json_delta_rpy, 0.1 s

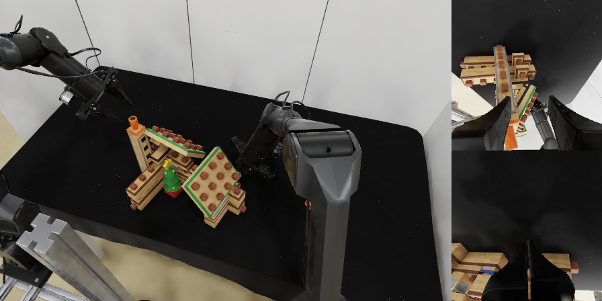R 340 -77 44, -15 31 -94, -46 -86 -22, 0. L 314 233 208, 16 -57 -81, 97 -7 24, 46. Camera -133 -193 736, 60 20 -77, 32 -95 0

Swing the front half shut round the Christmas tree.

{"left": {"position": {"x": -2.1, "y": -0.1, "z": -15.6}, "rotation": {"roll": -0.8, "pitch": 1.7, "yaw": -1.4}, "grip": 0.46}}
